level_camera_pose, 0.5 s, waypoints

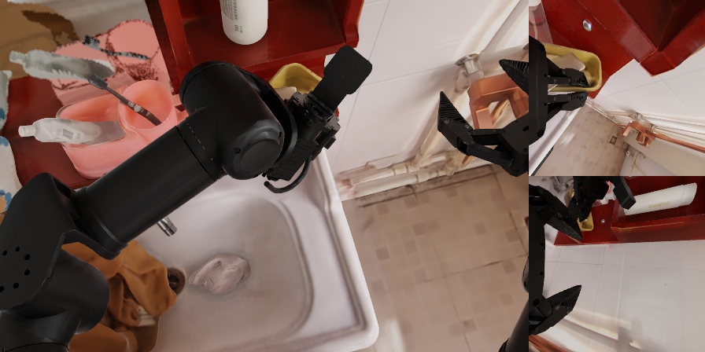R 274 725 394, -45 26 86, 88 -4 48, 95. L 88 854 393, 23 80 55, 78 18 -60, 7. Camera 902, 0 95 31, 100 0 0
R569681348455526586588496548095 L522713348523580555578518440007

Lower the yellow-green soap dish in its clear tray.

L526714324538580545557518420000
